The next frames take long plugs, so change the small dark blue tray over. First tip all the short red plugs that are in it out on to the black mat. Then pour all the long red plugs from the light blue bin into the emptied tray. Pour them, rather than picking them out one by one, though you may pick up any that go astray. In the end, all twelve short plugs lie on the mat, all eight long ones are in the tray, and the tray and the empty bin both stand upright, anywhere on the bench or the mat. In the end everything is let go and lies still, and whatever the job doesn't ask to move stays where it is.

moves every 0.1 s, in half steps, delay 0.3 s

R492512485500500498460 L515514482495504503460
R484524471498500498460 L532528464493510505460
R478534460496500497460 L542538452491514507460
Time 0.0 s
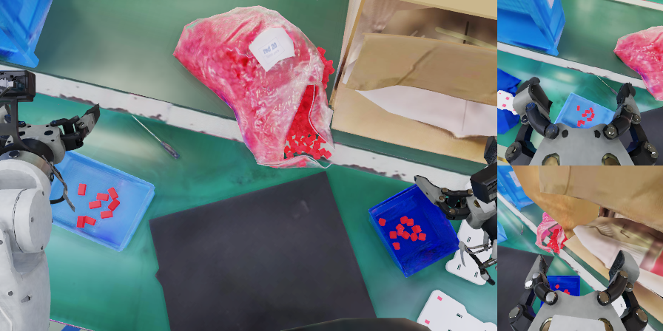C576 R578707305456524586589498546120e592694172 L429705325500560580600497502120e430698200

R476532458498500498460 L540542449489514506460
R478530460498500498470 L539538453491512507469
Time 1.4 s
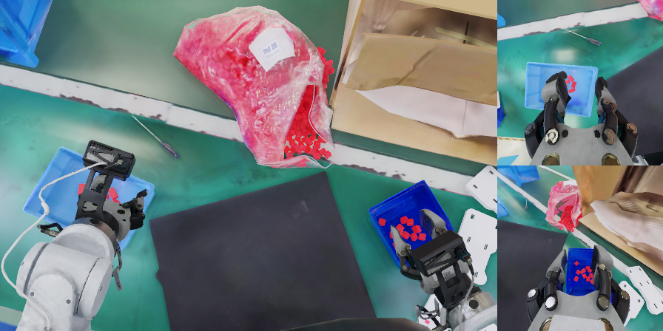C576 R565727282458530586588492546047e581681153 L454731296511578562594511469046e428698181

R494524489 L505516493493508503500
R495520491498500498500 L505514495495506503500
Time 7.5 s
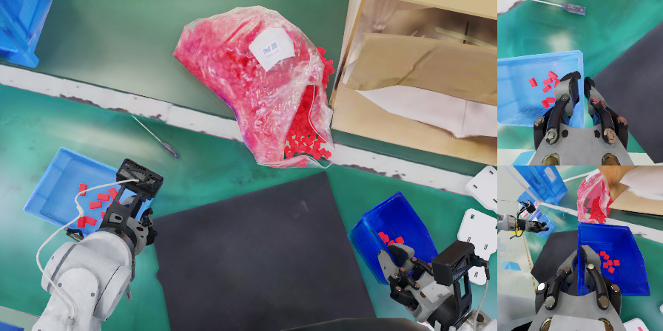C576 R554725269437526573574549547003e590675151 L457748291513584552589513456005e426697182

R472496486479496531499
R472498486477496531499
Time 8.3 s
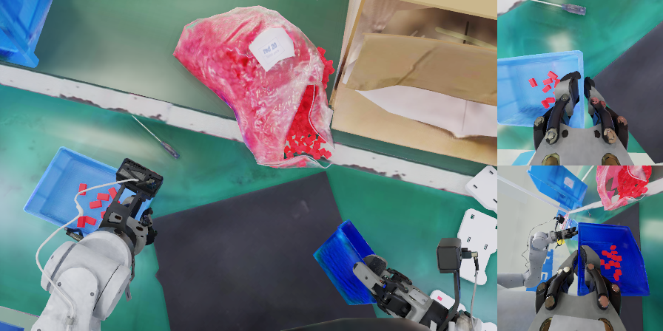C576 R542720263423514562538588528003e603673156 L457748291513584552589513456005e426697182

R477504492475498531499
R479500493477498531499
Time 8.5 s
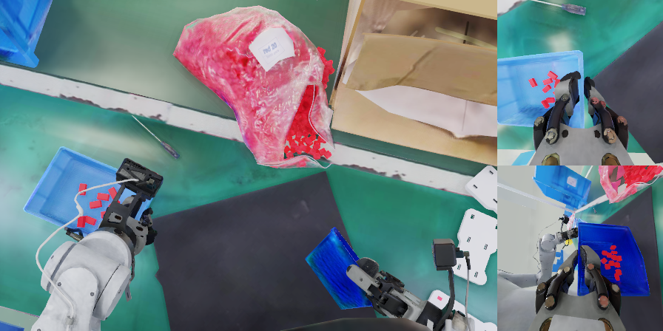C576 R540721262421510560528594521003e605674158 L457748291513584552589513456005e426697182

R481500493477498529499
R483500493475496529499
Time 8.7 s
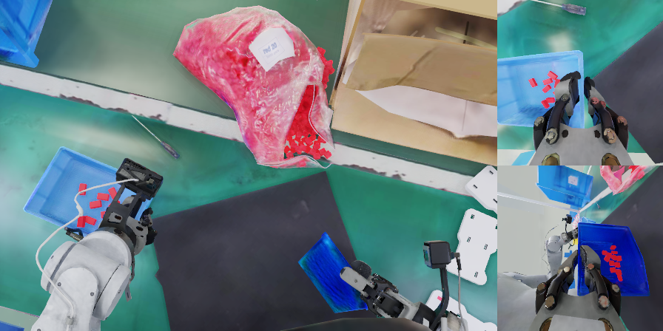C576 R537721261419505559514599510003e607675160 L457748291513584552589513456005e426697182

R485500494475496529499
R485502494477498529499
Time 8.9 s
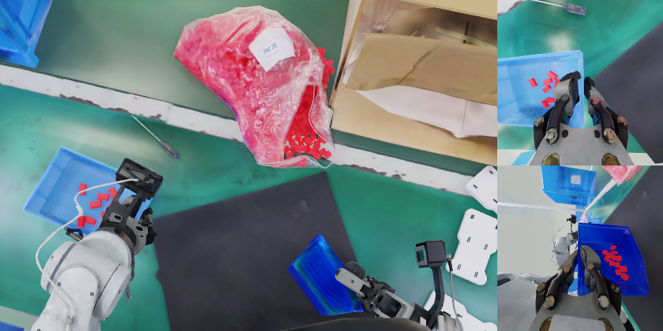C576 R535721261419501558502600501003e608676162 L457748291513584552589513456005e426697182

R483502493477500529499
R483504493475500529499
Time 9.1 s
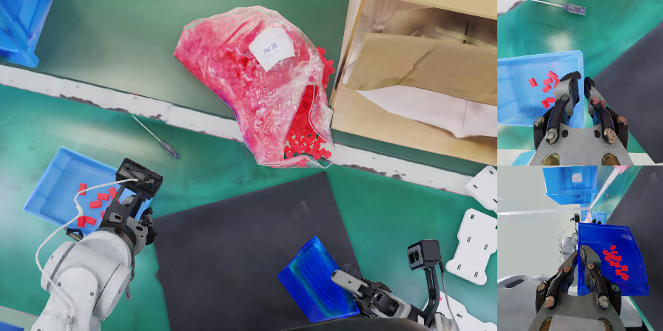C576 R534720260418498557494600494003e608677163 L457748291513584552589513456005e426697182

R483504493475498531499
R483506491477498531499
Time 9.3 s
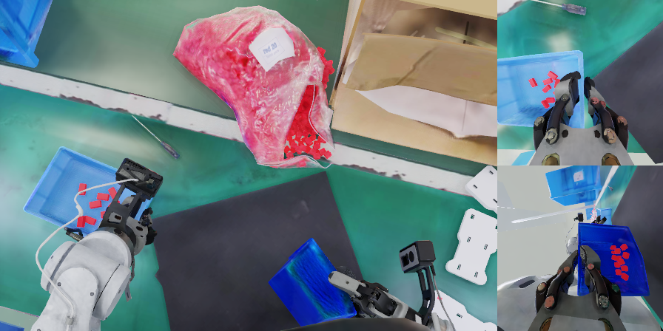C576 R532720260418494557483598486003e608678164 L457748291513584552589513456005e426697182

R481508491477500529499
R476508486480500523499
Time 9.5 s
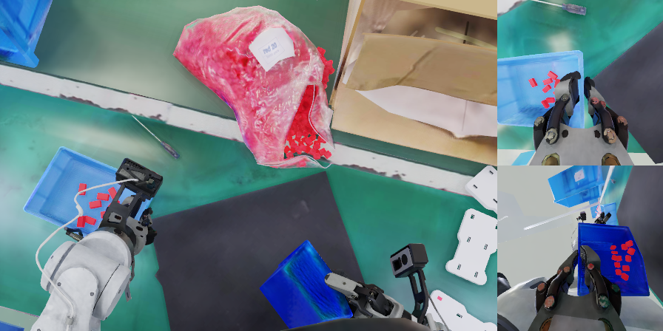C576 R531720259419490558473593477003e608679165 L457748291513584552589513456005e426697182

R470506483485500520499
R461504476492500511499
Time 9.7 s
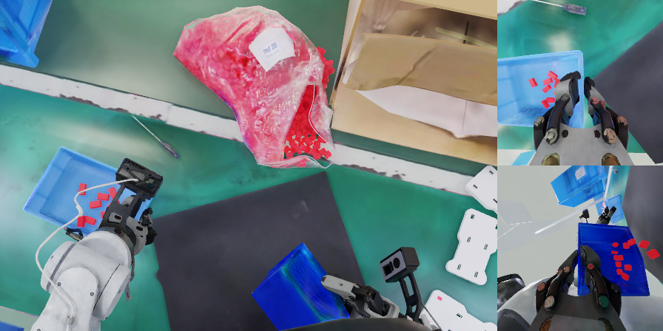C576 R529720258420486559462588469003e607681165 L457748291513584552589513456005e426697182

R454502471498498502499
R446498472507494491499
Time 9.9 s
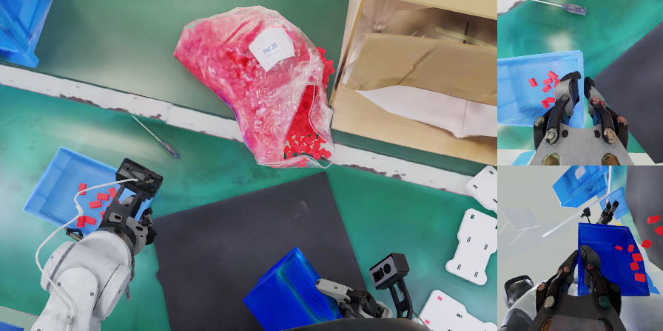C576 R527721257421484560456582464003e605682165 L457748291513584552589513456005e426697182

R441492473517492482499
R443488477521490479499
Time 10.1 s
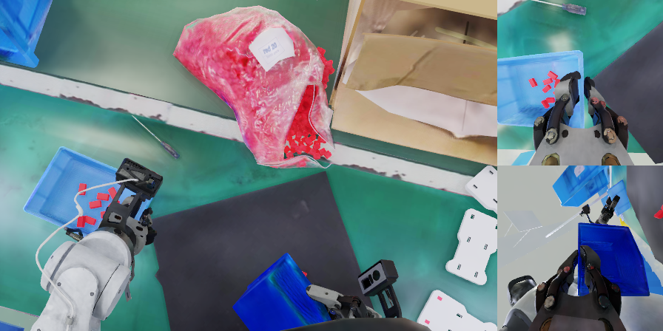C576 R522722253421483559454580462003e602682164 L457748291513584552589513456005e426697182

R444488479524488477499
R446492484526488476499
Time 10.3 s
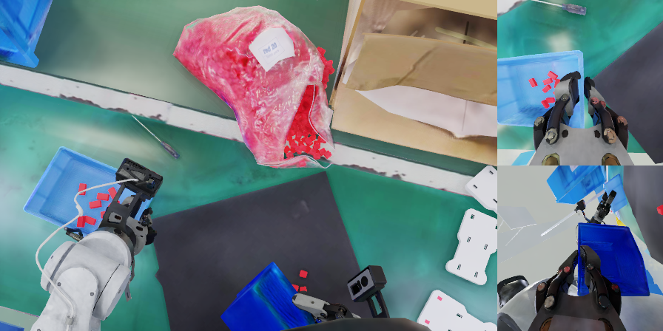C576 R517721251419485557459584464003e601682163 L457748291513584552589513456005e426697182

R449492490528490478499
R452494495528490478499
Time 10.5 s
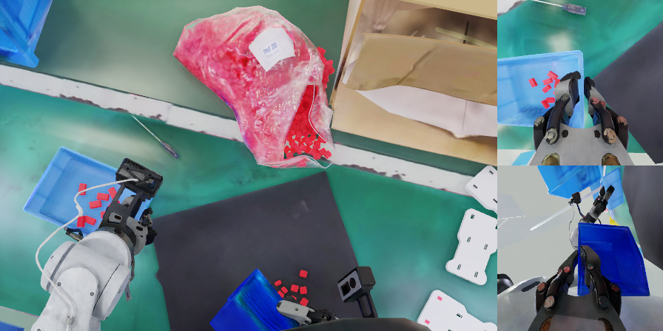C576 R511721248415488552468590470003e600683162 L457748291513584552589513456005e426697182

R456494495530490478499
R460494498529488480499
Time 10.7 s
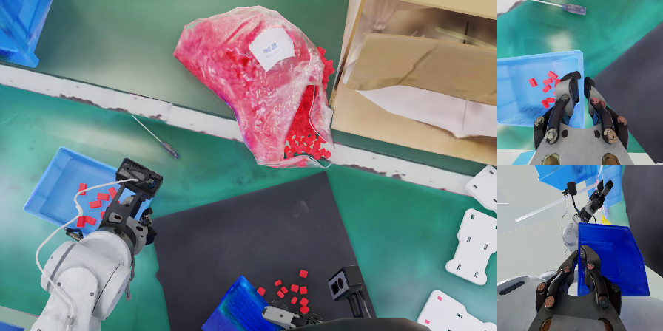C576 R506721246412491547479595478003e599683163 L457748291513584552589513456005e426697182

R462494500529488480499
R463496504531490480499
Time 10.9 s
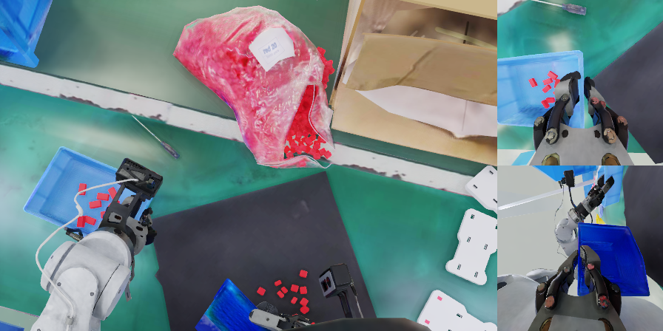C576 R501721245410495543488598487003e598685163 L457748291513584552589513456005e426697182

R465496505531490480499
R469496505531490480499
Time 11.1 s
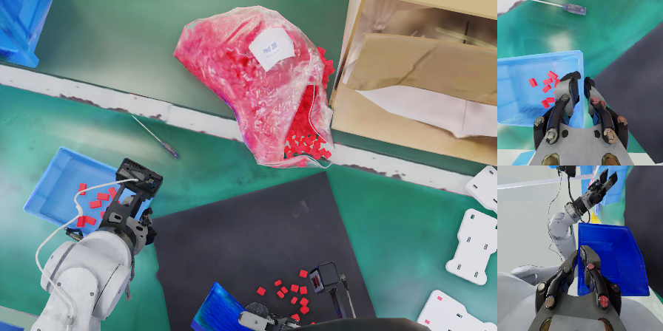C576 R497721245407498538496600497003e597686164 L457748291513584552589513456005e426697182

R473494506531490482499
R474492508533490483499
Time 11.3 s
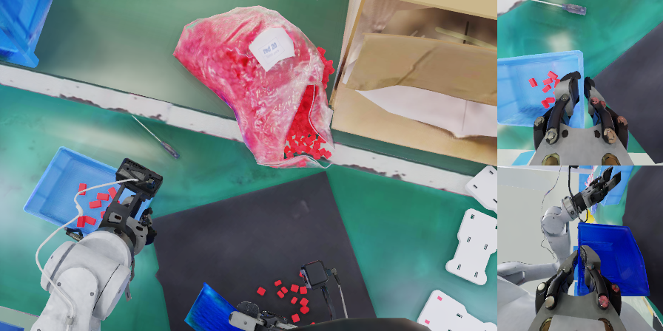C576 R493721245406502533506599512003e596688166 L457748291513584552589513456005e426697182

R476490511533492483499
R480490511533492485499
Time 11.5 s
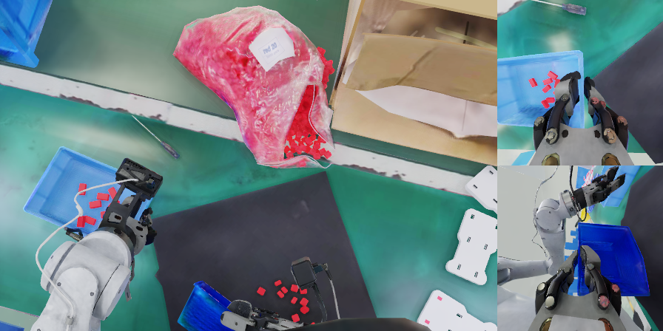C576 R491721245405504531511597520003e596689167 L457748291513584552589513456005e426697182

R482492509533490485499
R484496510533490483499
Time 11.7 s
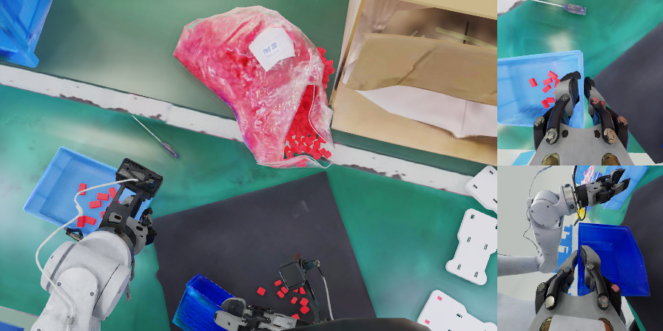C576 R488721245404508528517593532003e595691169 L457748291513584552589513456005e426697182

R484500510535490485499
R486504510535490485499
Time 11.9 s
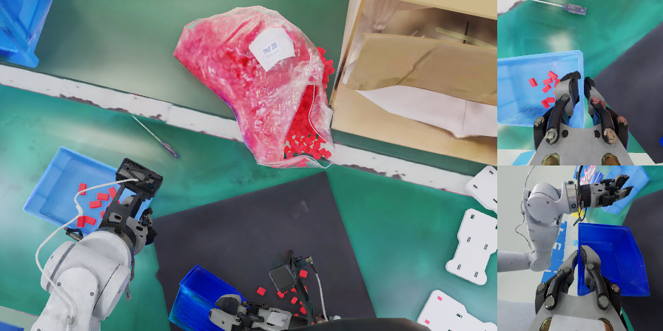C576 R487720246404511526521587544003e595692170 L457748291513584552589513456005e426697182

R490508511535492483499
R492512511535492485499
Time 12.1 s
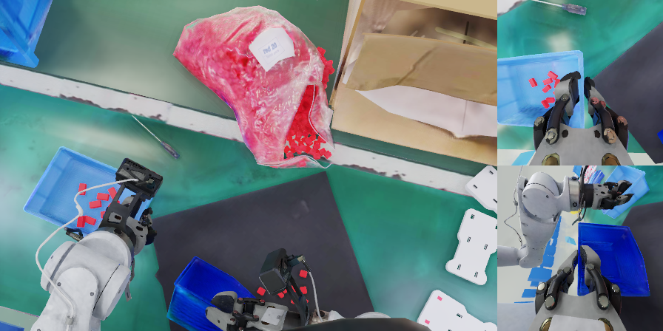C576 R485720247404514523526578558003e595694173 L457748291513584552589513456005e426697182

R492512511535492485499
R494520511533492485499
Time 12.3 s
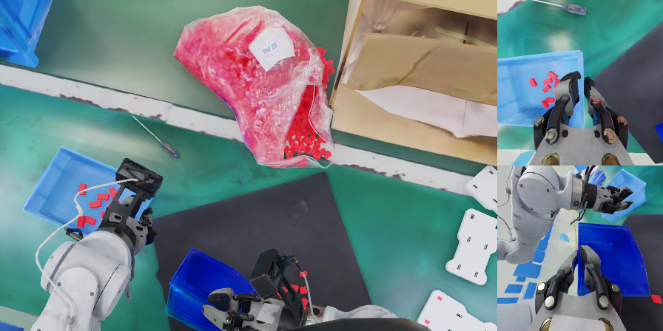C576 R484722248404518523529568568003e595695175 L457748291513584552589513456005e426697182

R495520509533492485499
R496526512535492483499
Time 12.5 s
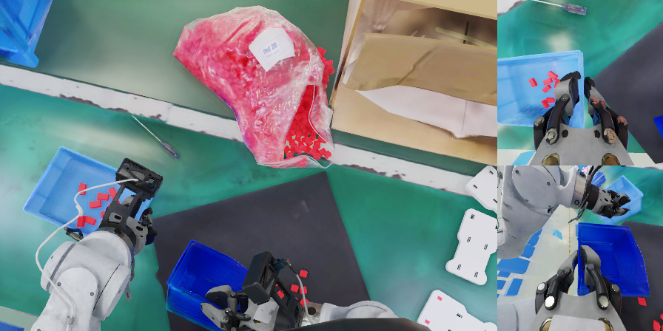C576 R484723249405520522530560575003e595695176 L457748291513584552589513456005e426697182

R497528510535492485499
R499534510533492485499
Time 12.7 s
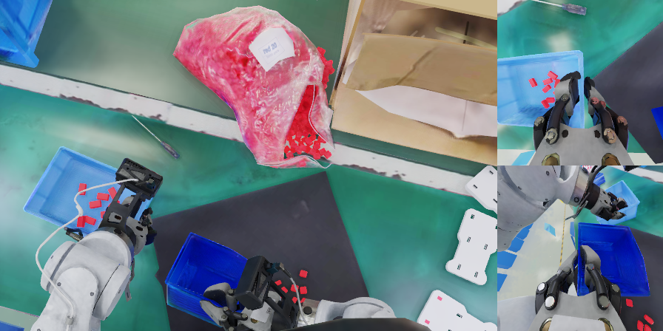C576 R483725250405523522531548582003e595696178 L457748291513584552589513456005e426697182

R499538508533492485499
R501542508535494483499
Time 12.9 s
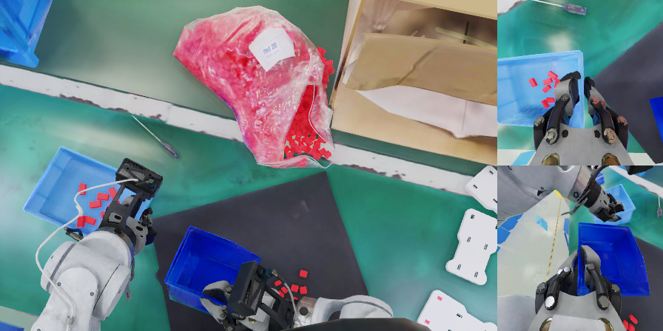C576 R483728252406526523531532590003e596697181 L457748291513584552589513456005e426697182

R503544507531494484499
R500530502518496491499
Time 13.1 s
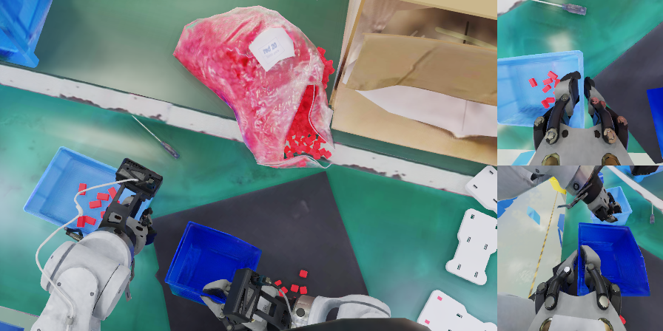C576 R483731252407528524530522593003e597698182 L457748291513584552589513456005e426697182

R499524504513498494499
R499522504513498496499
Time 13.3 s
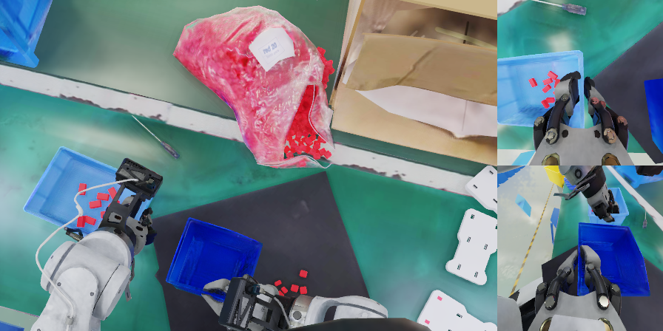C576 R483735253408530526529508595003e598698184 L457748291513584552589513456005e426697182

R501524504509498493499
R502520502507498495499
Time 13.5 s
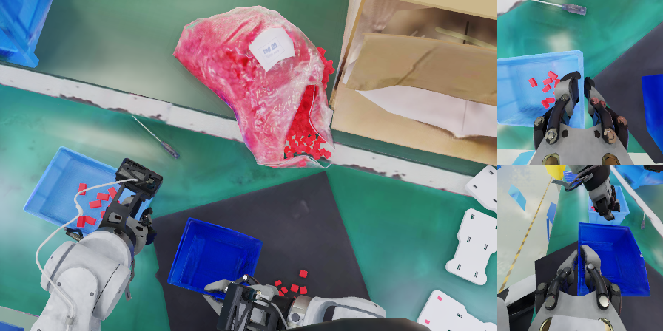C576 R483738254409531527528502596003e598698185 L457748291513584552589513456005e426697182

R500516502509500497499
R502518502509500495499
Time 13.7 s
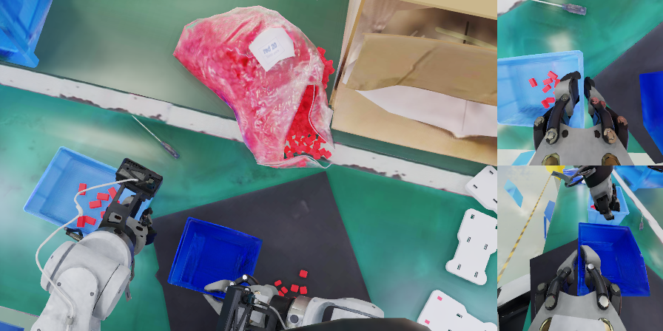C576 R483740254409532527528497596003e598698186 L457748291513584552589513456005e426697182

R500518502507498495499
R499516504507498497499
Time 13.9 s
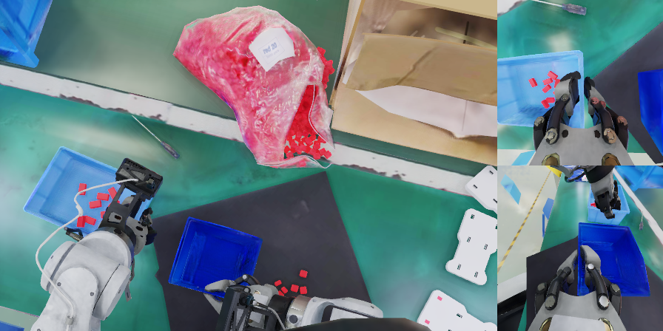C576 R484742254410532528528494596003e598699187 L457748291513584552589513456005e426697182

R500510502
R500504500
